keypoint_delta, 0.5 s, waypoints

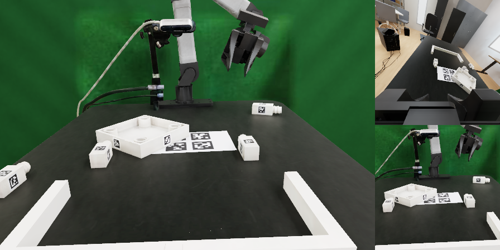R 145 114 849, -12 31 -94, -94 -34 0, 50. Camera 251, -1 31 95, 100 3 0

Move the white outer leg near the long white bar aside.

R512496494437586561465555541
